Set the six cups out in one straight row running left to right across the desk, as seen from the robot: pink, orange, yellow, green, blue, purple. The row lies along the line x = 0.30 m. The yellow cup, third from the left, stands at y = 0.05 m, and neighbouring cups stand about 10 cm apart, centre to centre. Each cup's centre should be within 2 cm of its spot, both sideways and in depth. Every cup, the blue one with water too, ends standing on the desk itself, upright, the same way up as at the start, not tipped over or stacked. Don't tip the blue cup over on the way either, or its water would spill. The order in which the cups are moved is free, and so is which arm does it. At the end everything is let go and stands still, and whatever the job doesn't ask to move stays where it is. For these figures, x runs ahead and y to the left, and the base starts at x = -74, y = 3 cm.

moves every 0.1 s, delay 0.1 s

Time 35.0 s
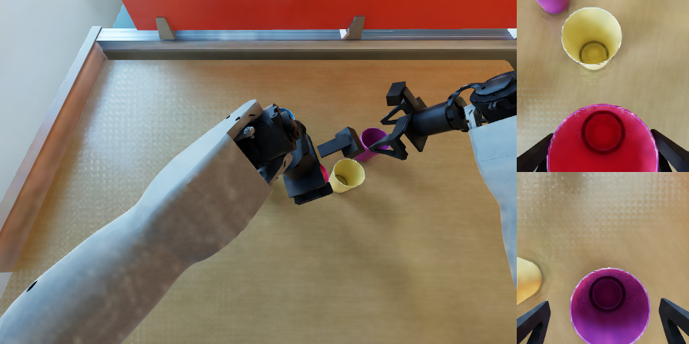C566 R573611323458586527553499585088e588575201 L526601292549587509522498403075e427570208 E500538

R479487504499499498500 L463490516
R481490503e500495506 L479500504
R481491506500499499500e500494507 L477500507
R482494507 L472498511
R480494508500499498500 L464497513
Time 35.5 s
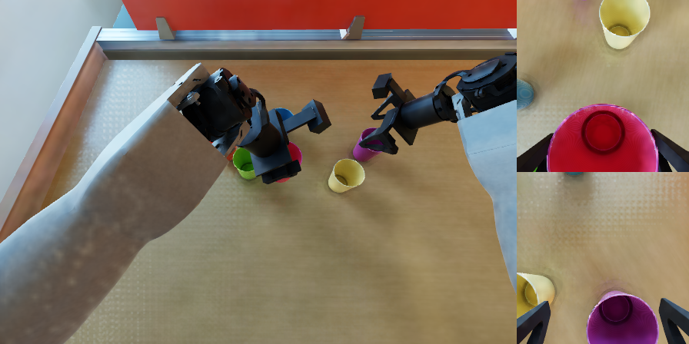C566 R565608324459588525551500586088e588574203 L513596299549587511523500403075e420567209 E500538

R486495506 L471499511
R481496506499499499500 L473499511e494497497
R478498506499500498500 L472497511e494497498
R474498507499499498500 L467497514
R480497505 L478499508
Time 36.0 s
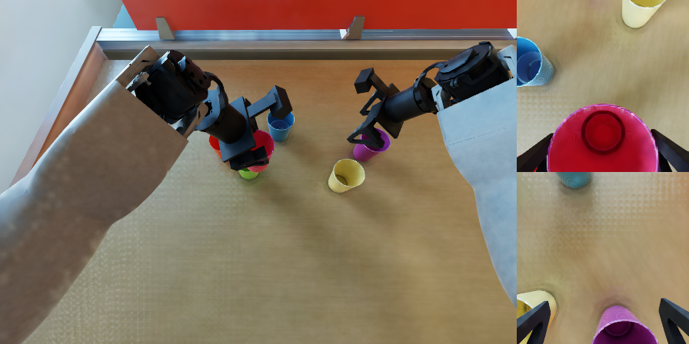C566 R557608327462590523551500586088e584572207 L499595305549587511523500403075e415564208 E500538

R482496506500499499500 L473500509
R479498507499499498500 L470498511
R477498509499499497500 L465497514
R482495507 L474497511
R480495505 L473496511
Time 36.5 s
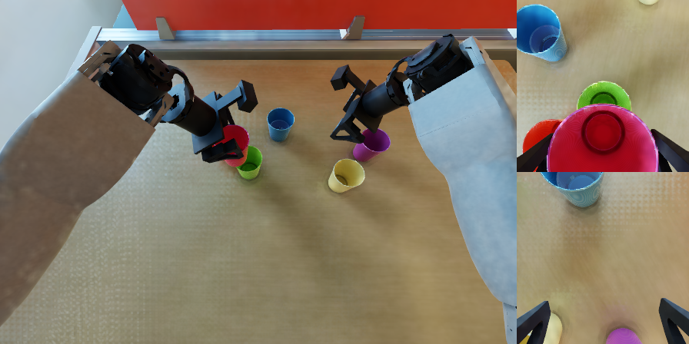C566 R547608330464591521549500587088e579570212 L485597310548587511523499403075e410562208 E500538

R479498506500500498500 L471497512
R476499507499499497500 L466496515
R482497506 L474496512501500501490
R480496506e481494507 L473496511
R479499507500499499500e479493507 L471497512e497494503
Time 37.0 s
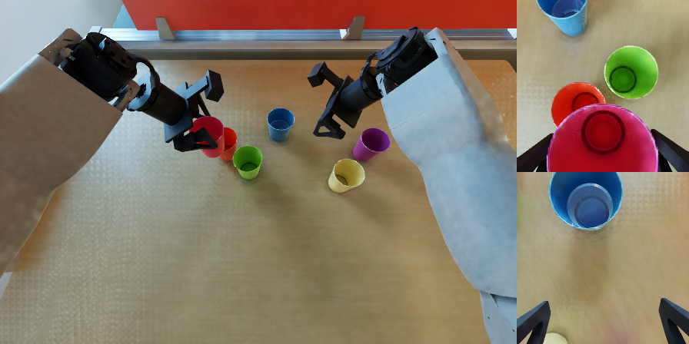C566 R538608332466592519548499588088e573568215 L472597316548587511523500403075e406558209 E500538

R474501506499499498500 L466497514e497493505
R479498504 L476498511
R479497506 L480507509
R479500507500499499500 L477516509
R477502507499499498500 L475518510
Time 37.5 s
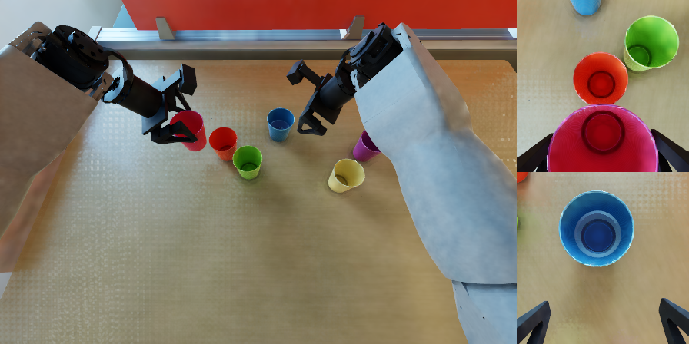C566 R528610335467593518547500589088e565566218 L460599321548587511522500402075e405556210 E500538

R484498506 L483511507
R483497505 L494510505
R487499504 L500511504
R489501503499500499500 L502513503
R490501503 L500513501
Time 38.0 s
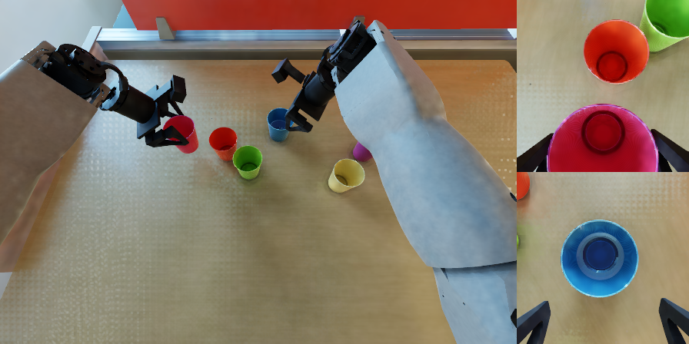C566 R522611337468593517546499589088e560563222 L453606323548587511522500403075e406556211 E500538

R491499504 L499510501
R492497503 L500507501
R493498502 L501506501
R495499502 L501506501
R495499502 L501506501
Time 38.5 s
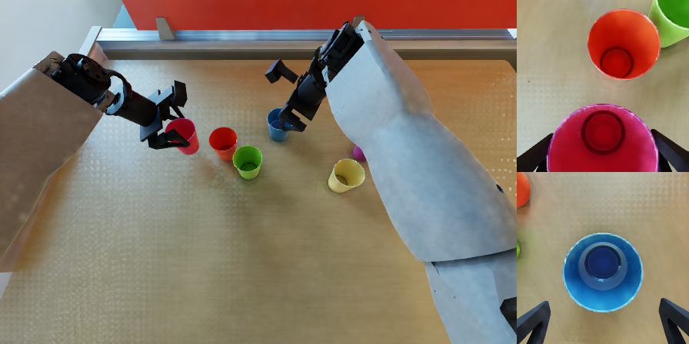C566 R518612338469594516546500589088e557561223 L452611324548587512523500403075e407557211 E500538

R494498503500499499500 L501507500
R495497502 L501504500
R497496502
R499497501
R500498501
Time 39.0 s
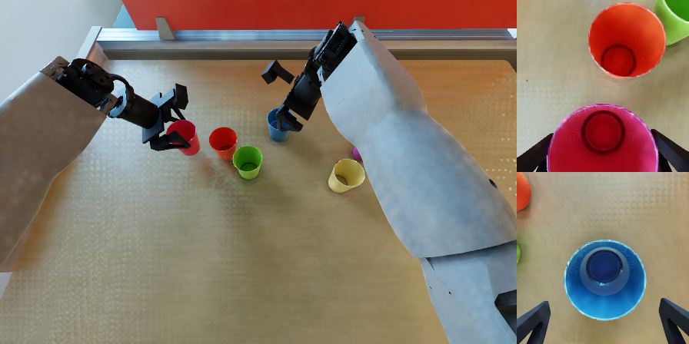C566 R517613338469594515546500589088e556560224 L452613325548587512523501403075e408558212 E500538

R500497501
R500497501
R500497501
R499498501
R500498500
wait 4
R496507501 L500504500
R492513502 L500509500
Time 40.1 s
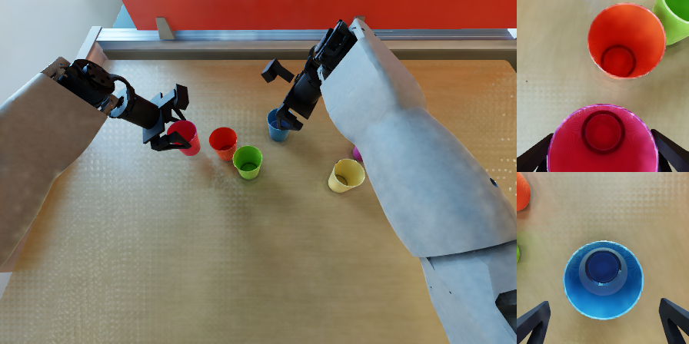C566 R517612339470594516546500589088e556560224 L452613325548587512523501403075e408558212 E500538

R492510500 L501507499
R491507500 L501507499499500499490
R494506503 L500506500
R496508503 L499506501
R496507501e502496504 L500504501
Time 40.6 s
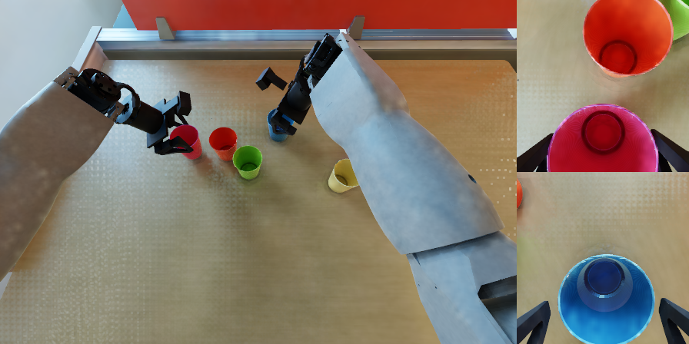C566 R514618339471594516545499589088e553558225 L452618324549587511523500403075e410559212 E500538

R495503501e504497503 L500502501
R499502502 L501502501
R501504503 L500502501
R500505502 L500503501
R498505502 L500502501
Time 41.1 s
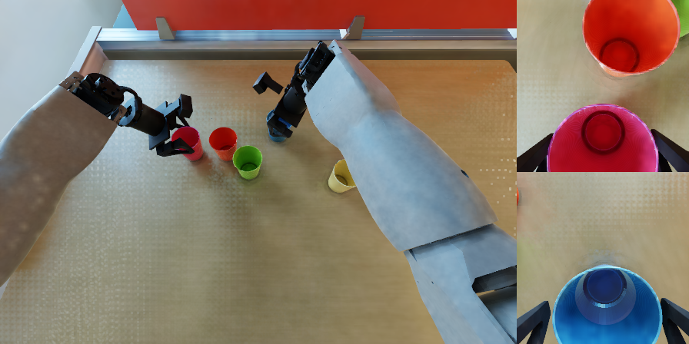C566 R512622340471594516545499589088e553557227 L452620325549586511523500403075e411559212 E500538

R497501501
R496498501
R498497501
R499497501
R499496501
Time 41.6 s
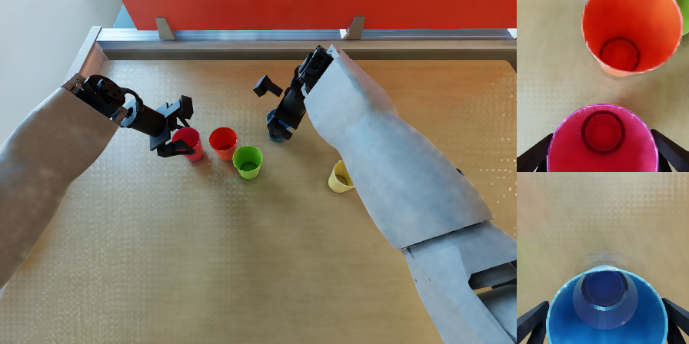C566 R512623340470594515545500589088e552556227 L452621325549586511523500403075e411559212 E500538

R499497501
R500498501
R500498501
R499497501
R499498500
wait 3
R500499500500500500475 L500499500500500500515
R500499500500500500475 L500499500500500500515
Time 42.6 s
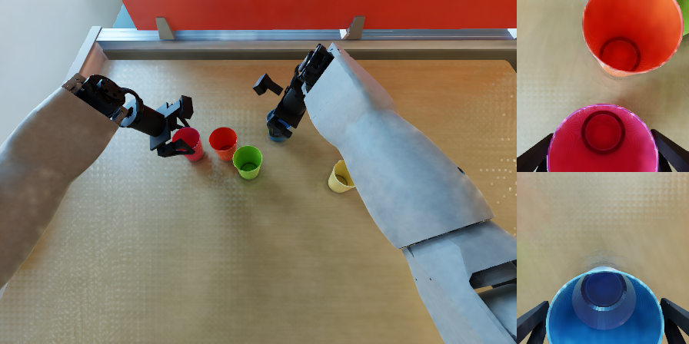C566 R512623340470594516545500589084e552556227 L452621325549586511523500403076e411559212 E500538

R500499500500500500485 L500499500500500500512
R500499500500500500490 L501498500
R500499500500500500490 L501498500
R500499500500500500490
hold
R500493500 L499493499
R500487500 L497488499
R503478499 L494481499
R507471499 L491477499
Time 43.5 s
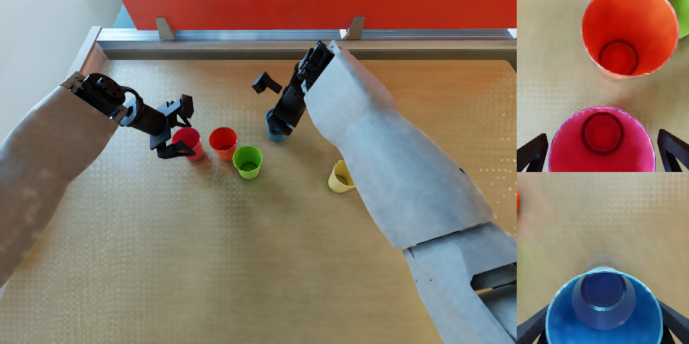C566 R511621340469594515545500589075e552557227 L453620325549586511522500403088e411559212 E500538

R521474495501502499490 L495470497500503501500
R532481491501503499490 L501465495500505502500
R526492493 L502475497500504502500
R528501490500503498490 L513483497501506503500
R529499488500504499490 L526491492500508504500
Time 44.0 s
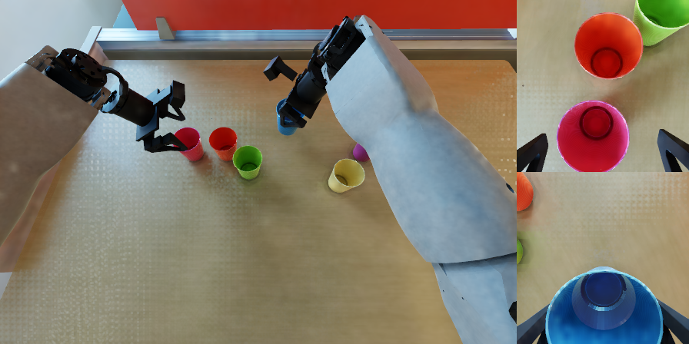C566 R518610338469594517547499588075e560561224 L452608322548587508517500402088e406556211 E500538

R526495488500504500490 L532493490500509503500
R529498488500504500490 L535494490500510503500
R533500488500505499490 L534497491500511504500
R532500489500505499490 L531495493501510504500
R531501488500504500490 L535495494501510503500
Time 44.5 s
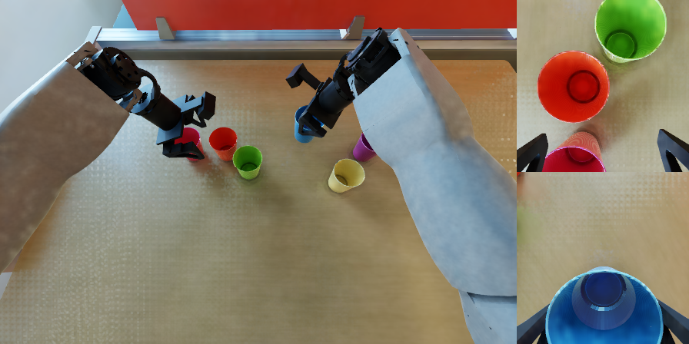C566 R531610331471594519553499585075e569568216 L466608316542591500501499400088e409556214 E500538

R530502488500504500490e506511482 L534498493500510504500
R527502488500504499490e501510483 L531500493500509504500
R516503492 L521497496501506502500
R504505491 L516497498501504501500
R506505494 L514500498500503501500
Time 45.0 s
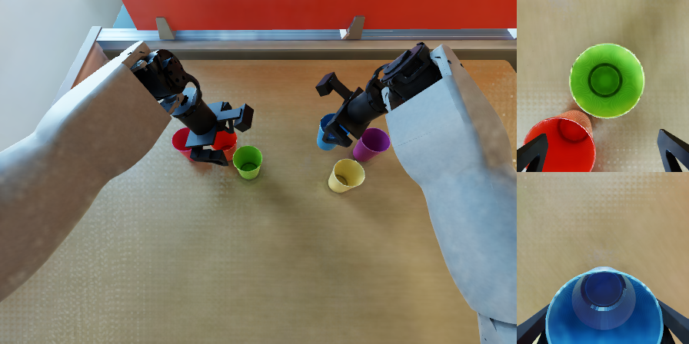C566 R545611327474594521559498580075e573573209 L480609312537593495487499401088e414557217 E500538

R509504496500501501490e492503493 L513502497500503501500e502495506
R508503497e489503493 L512501497500503501500e500495505
R506503497 L509499499
R498502495 L506498501501501501500
R501502496 L506498501501502501500
